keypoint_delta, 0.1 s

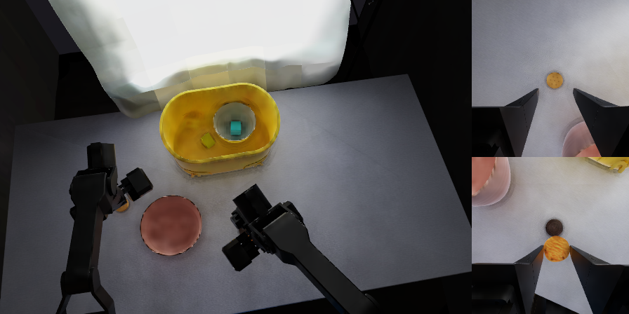R 51 920 207, -14 97 21, 81 -1 59, 39. L -296 935 295, -14 97 19, 81 0 58, 56. Camera 996, 0 91 41, 100 0 0

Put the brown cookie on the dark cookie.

R492515512504500502496500497 L498516505502500503495500496
